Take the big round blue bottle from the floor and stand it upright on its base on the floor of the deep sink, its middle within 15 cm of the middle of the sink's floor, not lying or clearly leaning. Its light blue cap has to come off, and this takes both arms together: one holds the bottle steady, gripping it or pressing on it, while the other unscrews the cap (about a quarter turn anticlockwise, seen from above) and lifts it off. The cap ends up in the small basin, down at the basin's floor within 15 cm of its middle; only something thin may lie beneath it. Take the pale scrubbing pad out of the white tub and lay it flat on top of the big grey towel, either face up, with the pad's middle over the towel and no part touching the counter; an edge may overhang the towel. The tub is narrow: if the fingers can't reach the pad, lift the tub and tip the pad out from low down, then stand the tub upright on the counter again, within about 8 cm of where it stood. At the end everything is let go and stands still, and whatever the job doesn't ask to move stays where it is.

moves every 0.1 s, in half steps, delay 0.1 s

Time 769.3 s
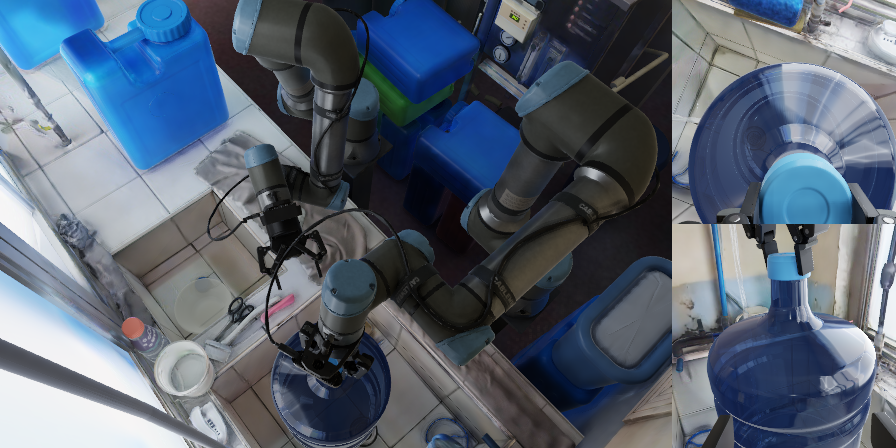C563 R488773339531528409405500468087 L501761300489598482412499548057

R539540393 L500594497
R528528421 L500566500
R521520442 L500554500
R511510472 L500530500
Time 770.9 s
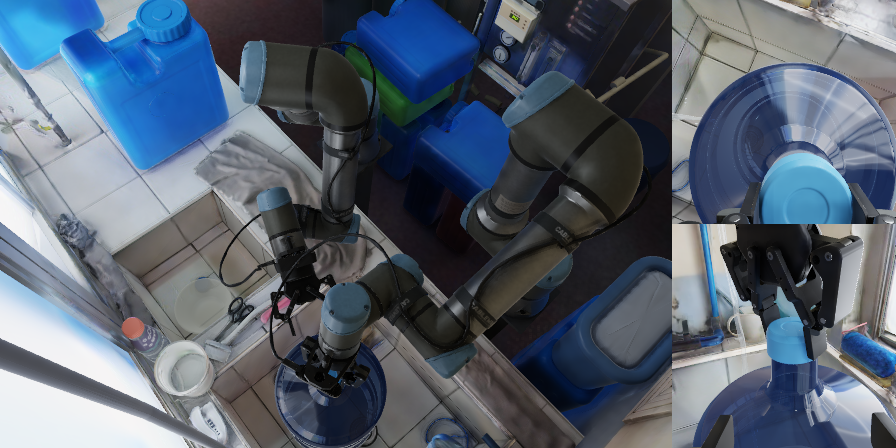C563 R494780321531528409405500468087 L501779300490598482412500547057

L500504500
L500504500
L500506500
L500504500
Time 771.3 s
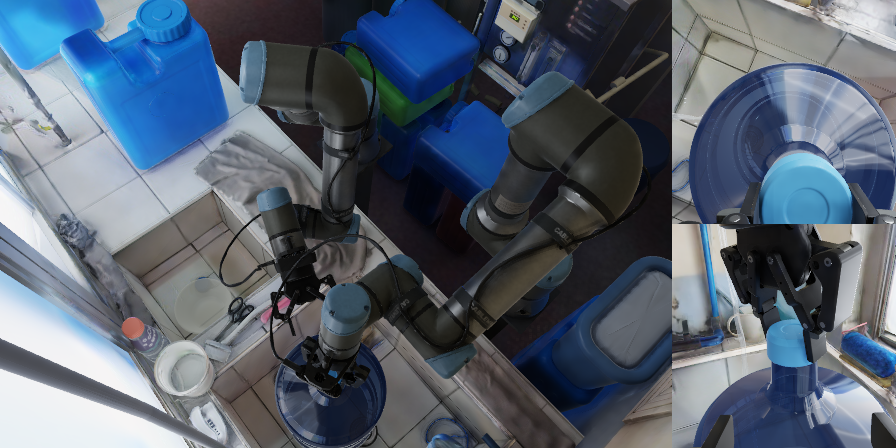C563 R494780321531528409405500468087 L501779300490598482412500547057

L500506500
L500506500
L502508501
L500500500
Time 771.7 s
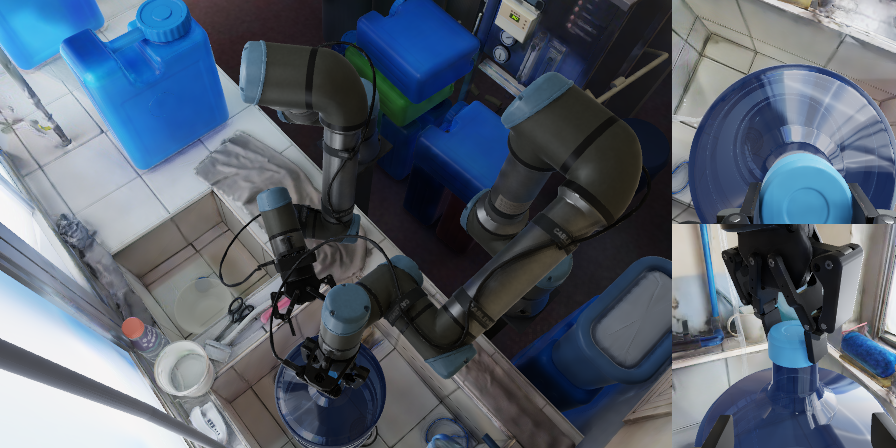C563 R494780321531528409405500468087 L501780299489598481412499547057

hold
L500498500
hold
hold
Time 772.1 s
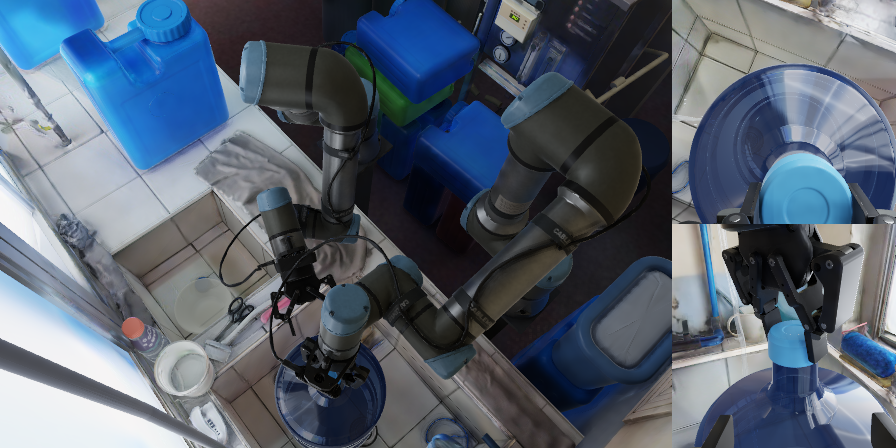C563 R494780321531528409405500468087 L501780299490598482412500547057

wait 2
R506506481
R513510461
R522518434
R524522423
R524522426
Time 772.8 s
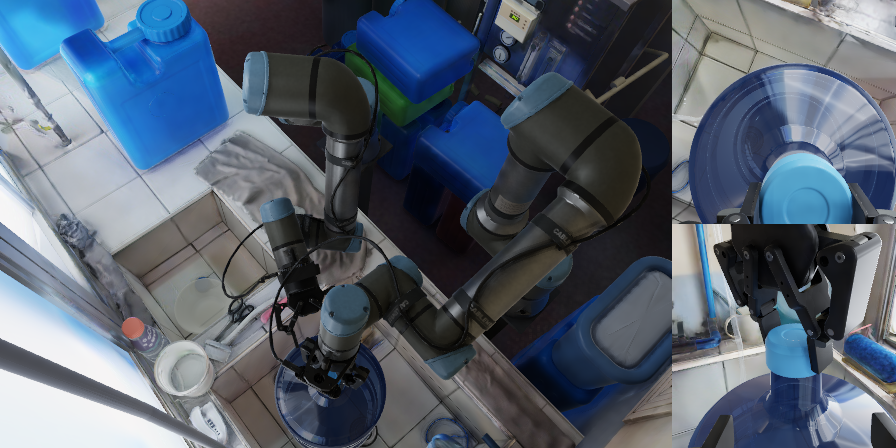C563 R497782311531528409405500468087 L501779299490598482412500547057

R519518438
R517516449
R517516449
R516514456
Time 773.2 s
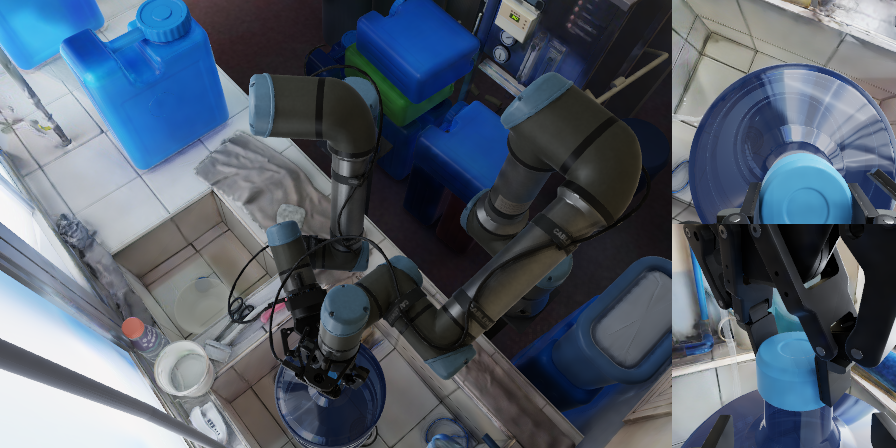C563 R501786300531528409405500468087 L501779299490598482412500547057

R513512461
R507508480500500500460
R502504491500500500460
R500500500500500500460
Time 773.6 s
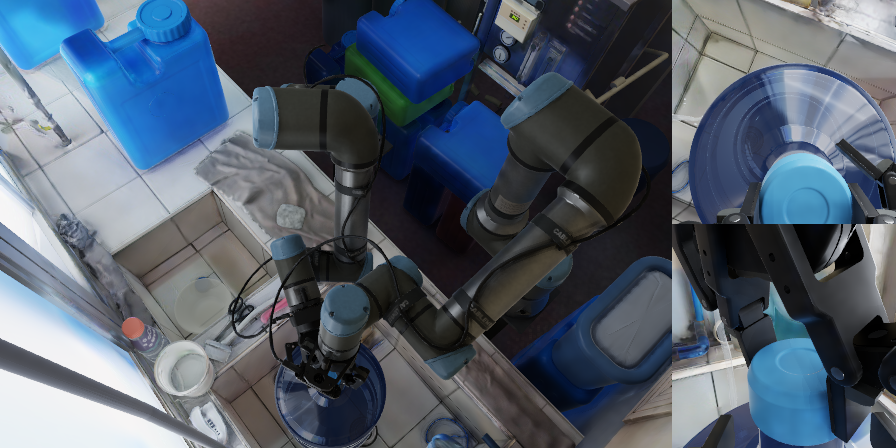C563 R502787295531528409405500468071 L501779299490598482412500547057

R499500502500500500460
R499500502500500500460
R499500502500500500460
R497500500500500500460
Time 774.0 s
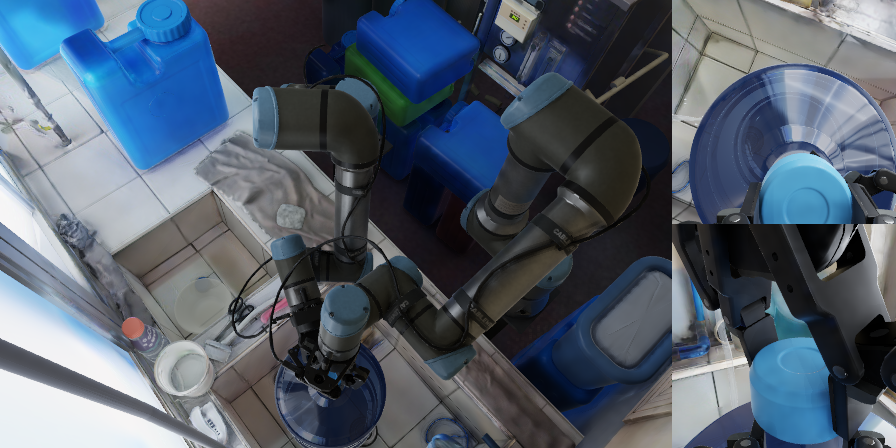C563 R503787296531528409405500468043 L501780299490598482412500547057

R499500502500500500460
R499500502500500500460
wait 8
L500500500499488502490
L500500500499478502490
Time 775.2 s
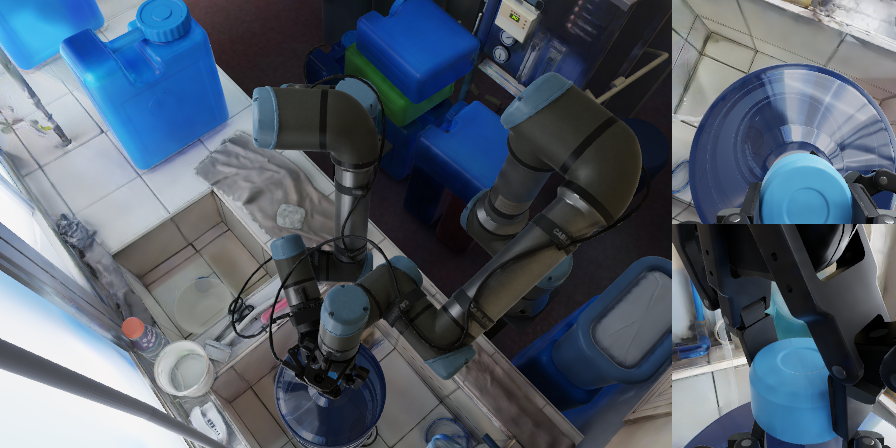C563 R503787296531528409405500468043 L501779299490598481411500546057

L500500500499456502490
L500500500500444500490
L500500500500430500490
L500500500500426500490
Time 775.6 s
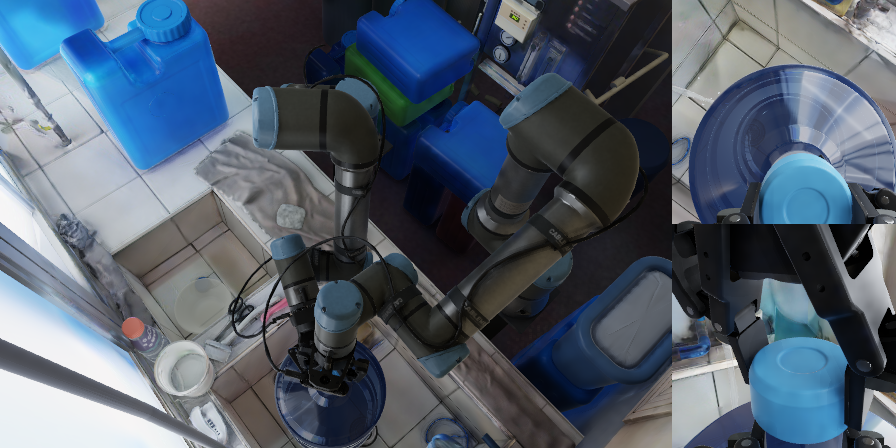C563 R503787296531528409405500468043 L501779299496598479401499514057

L500500500500424500490
L500500500500424500490
L498500499500422500490
L497500500500422500490
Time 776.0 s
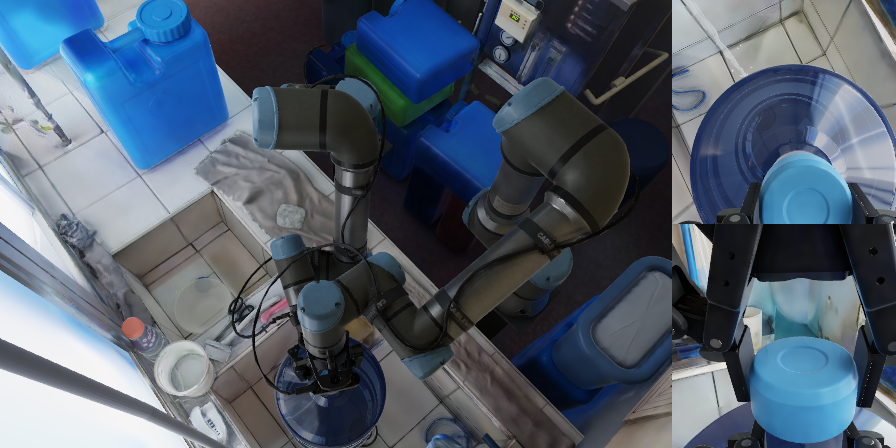C563 R502787296531528409405500468043 L501779299507598479406499466057

L497500500500422500490
L500498500500424500490
L500498500500428500490
L500500500500432500490
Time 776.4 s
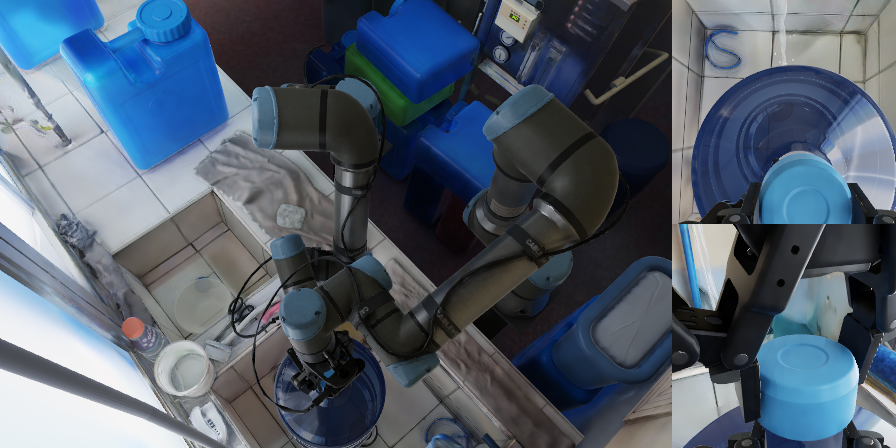C563 R502787296531528409405500468043 L501779299516598485433499426057

L498502499500446500490
L498502499500460500490
L498496499502480501490
L498490499500492500490
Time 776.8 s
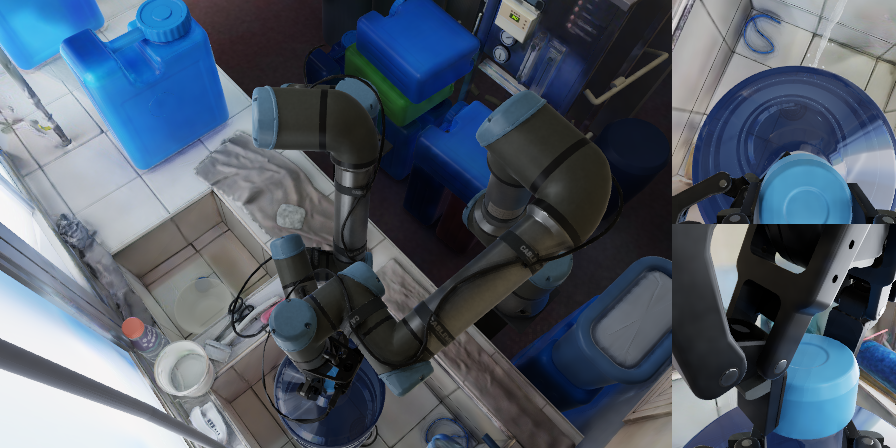C563 R502787296531528409405500468043 L501779299520598490456499410057

L498482499
L500474497
L500466497
L500462497
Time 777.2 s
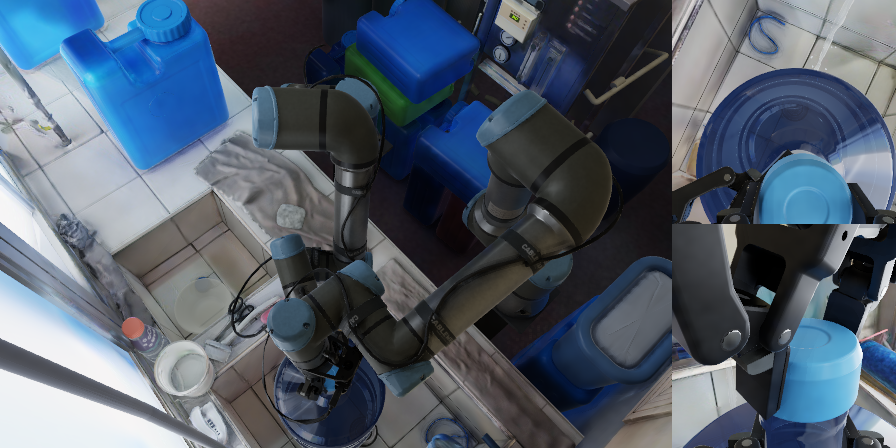C563 R502787296531528409405500468043 L501775299520597490456499410057

L500458497
L501458498
L501474498
L501490498
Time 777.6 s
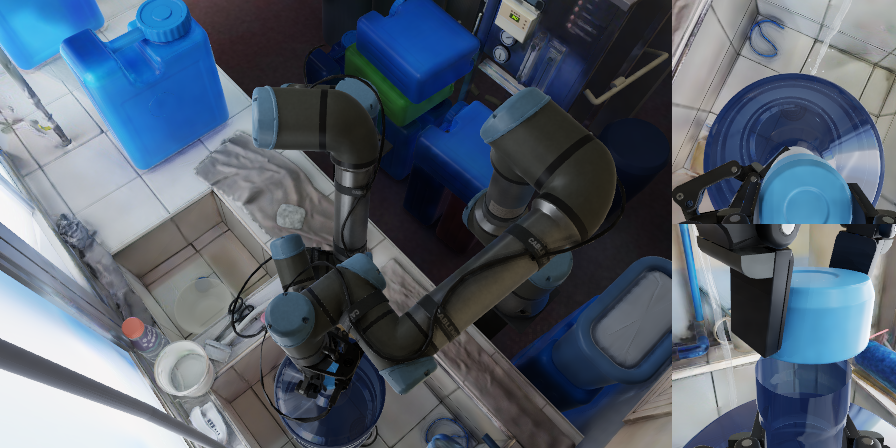C563 R502787296531528409405500468043 L501768299519598489456499410057

hold
hold
R501500498500500500540
R501500498500500500540
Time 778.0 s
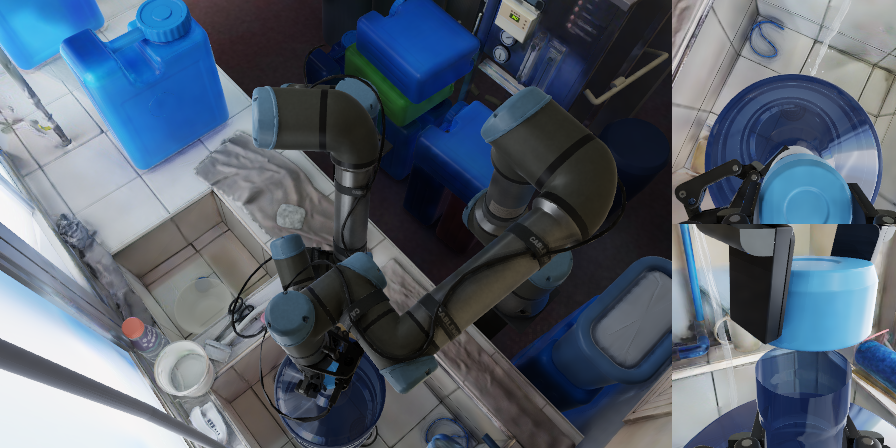C563 R502787296531528409405500468043 L501768299520598489456499410057

R501500498500500500540
R500500500500500500537
R500500500500500500525
R500500500500500500512
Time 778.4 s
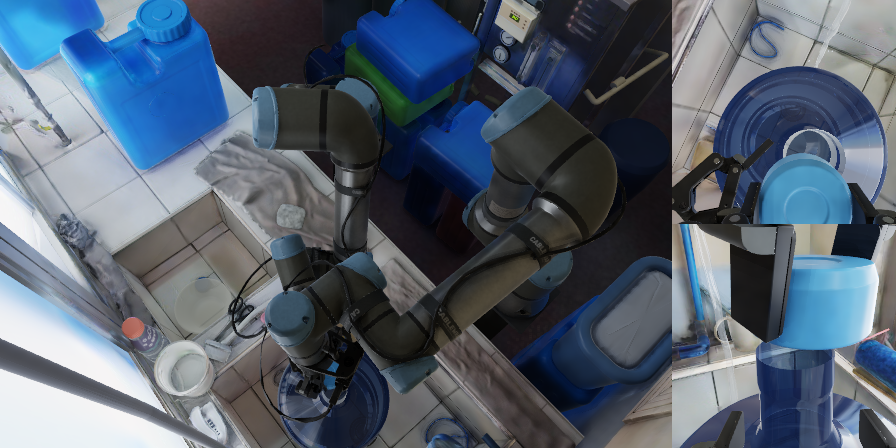C563 R502787296531528409405500468087 L501768299520597489456499410057

hold
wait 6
R493494518
R487488536
R478478560
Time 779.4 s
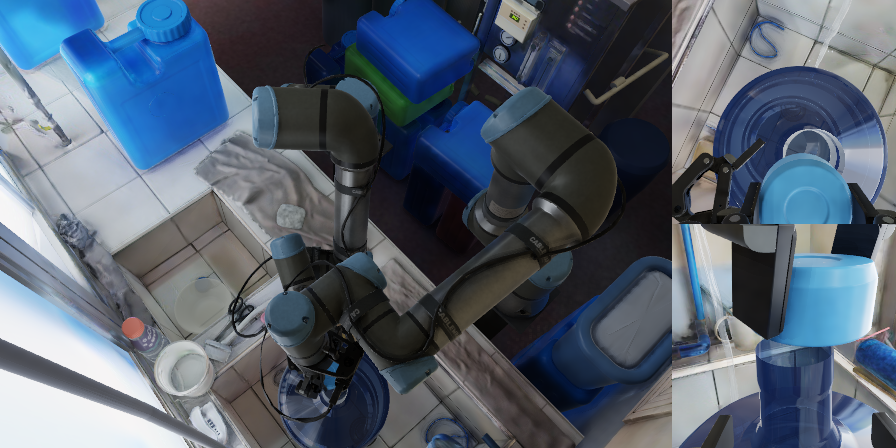C563 R502787298531529409405500468088 L501768299520597489456499410057

R476472569
R469462589
R464454603
R455444620502504501500 L496482507
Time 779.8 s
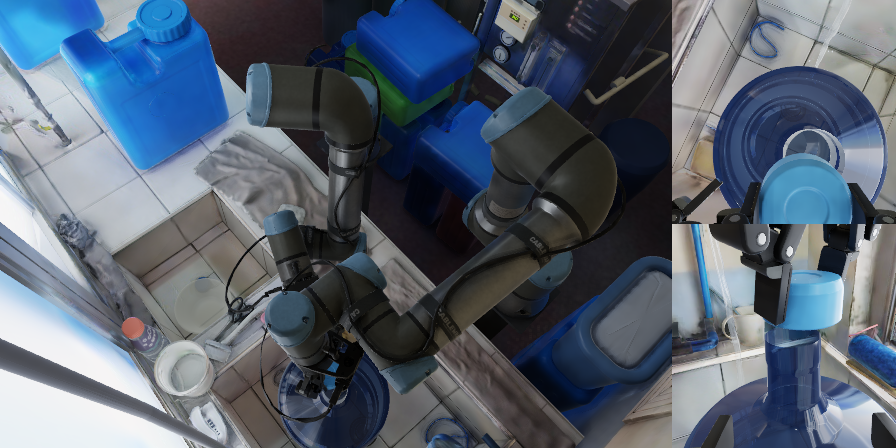C563 R497781314531529409405500468088 L501768299520597489456499410057

R453438628503508500500 L491464513
R451432634507514501500 L464468548
R451432634508516499500 L439484577
R448430632511520499500 L415500612
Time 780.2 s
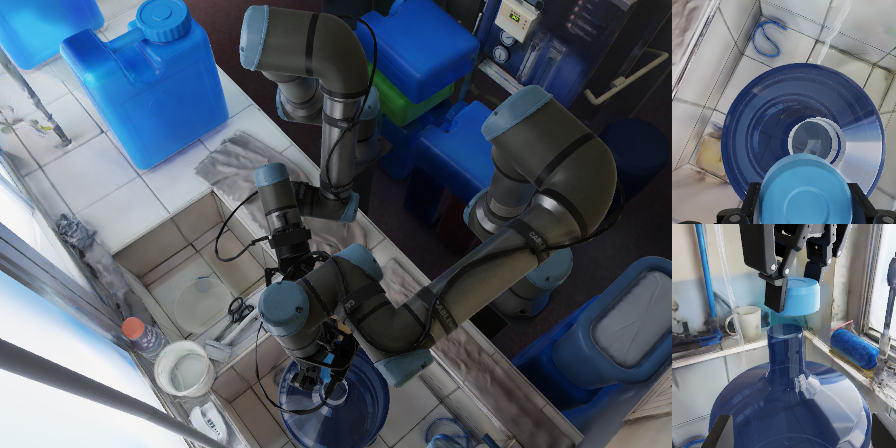C563 R488770338524532409403501475088 L496763306520597489456499410057

R449430630513522498500 L407504621
R449428630514524499500 L401506628
R451428631514524499500 L402506627
R449428633514522499500 L403510625502502501490
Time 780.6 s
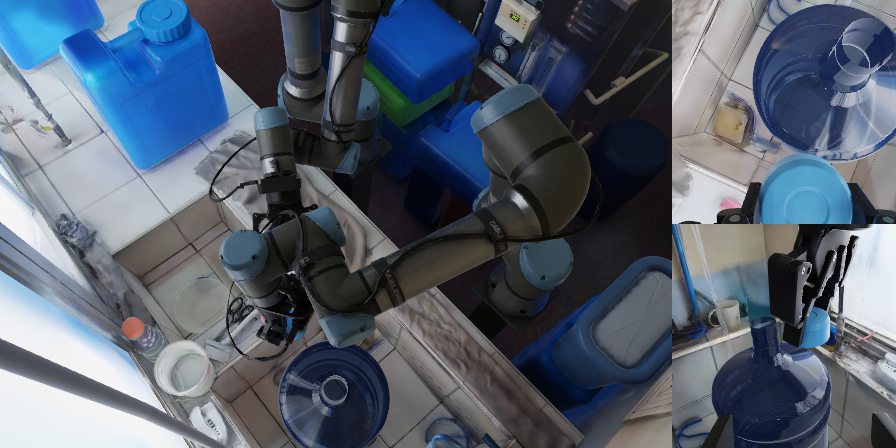C563 R479757361512540409401504489088 L478764329520597489456499410057

R449430633514522499500 L403516625
R449430633513522500500 L403526625501506498490
R451430631513524500500 L405534624501510498490
R451428631513524500500 L404546621500514500490
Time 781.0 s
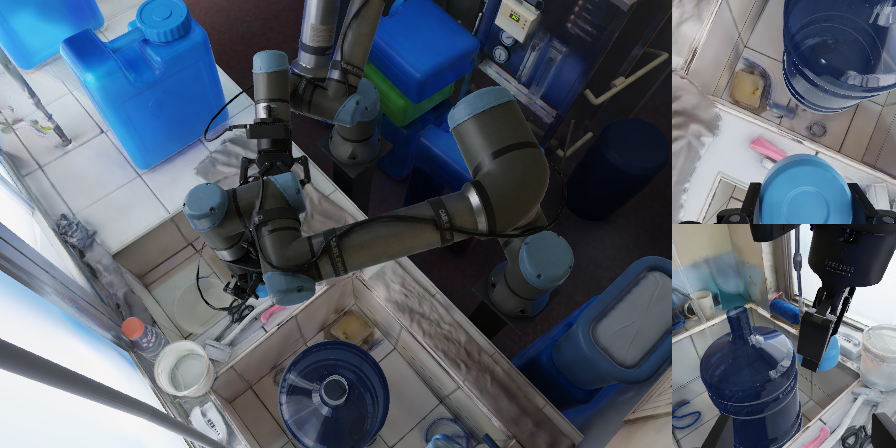C563 R469745386499549413400505504088 L460768351520597489453500411057

R451428631514524499500 L407554618502514501490
R452428633514522499500 L407564615500518500490
R451428631514522499500 L409572609501520498490
R451428631513522500500 L413584605500524500490
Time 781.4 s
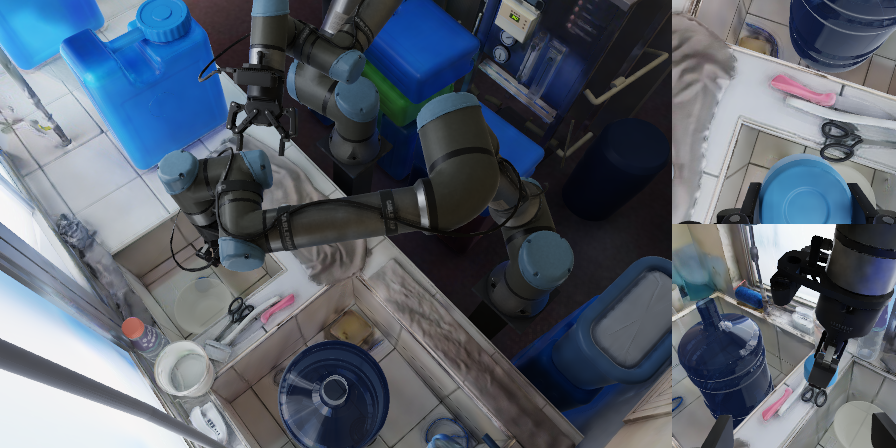C563 R460732410487557419402505519088 L443779372518598488444500417057

R451430631513522500500 L417592600502526501490
R453430631513522500500 L422604594502526501490
R453430631514524499500 L425612588503524500490
R452430630514524499500 L435624576501522498490
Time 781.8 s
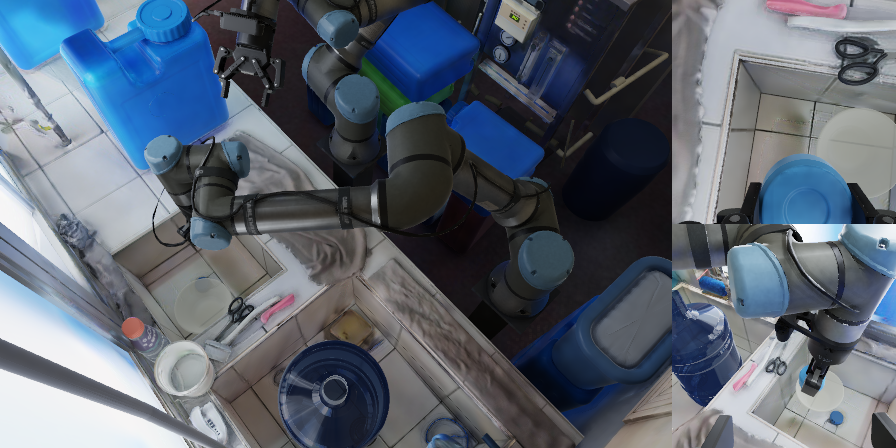C563 R451719434476564427406503533088 L428797389516598486432500427057

R451432631514524499500 L443632567500520500490
R456440615511520499500 L460644550500514500490
R462448602510516498500 L469652539502510501490
R473462572507512498500 L483656523500506500490
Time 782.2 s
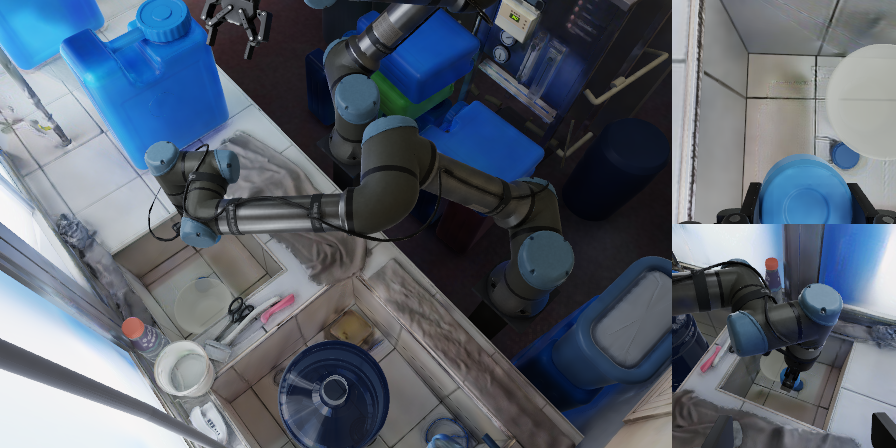C563 R443708456468569436411500546088 L420823399514598485425501434057

R480472554506510500500 L491658513
R492488525 L499652504
R497494513 L502650501
L502622501
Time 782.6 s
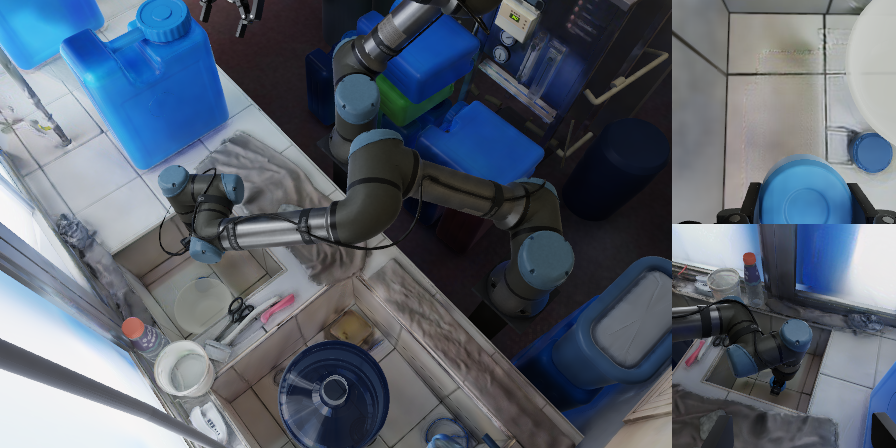C563 R441704463465571439413500549088 L418850401514598484424500435057

L502600501
L499568502
L502556501
L502544501
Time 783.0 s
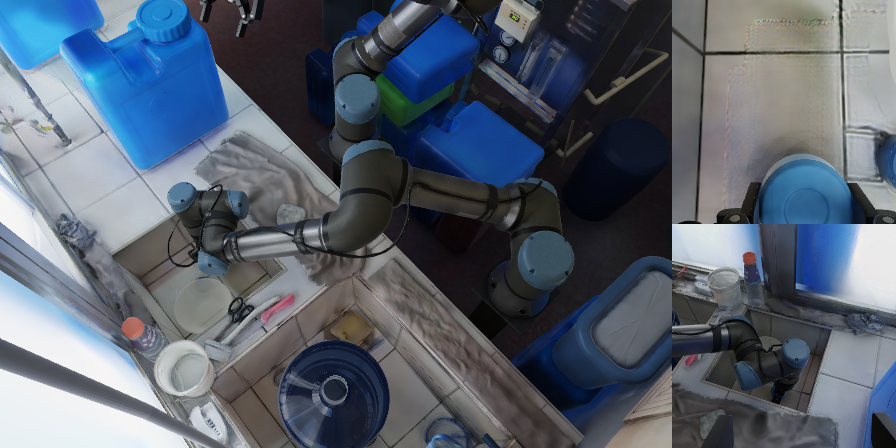C563 R441704463465571439413500549088 L419865401514598484424500435057

L502538501
L502524501
L499510502
hold
